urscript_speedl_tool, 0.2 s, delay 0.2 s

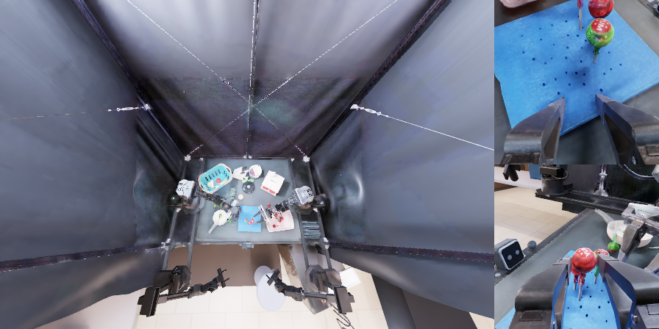R 79 1149 93, -90 4 -43, -43 -10 90, 24. L -19 1214 144, 73 58 -37, -45 1 -89, 32. Camera 1246, 3 90 44, 100 -3 0

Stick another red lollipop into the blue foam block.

speedl(in_tool([0.001, -0.004, 0.002, 0.00, 0.00, 0.00]), a=5) # right
rq_move(224) # right
speedl(in_tool([0.000, 0.000, 0.000, 0.00, 0.00, 0.00]), a=5) # left
rq_move(127) # left
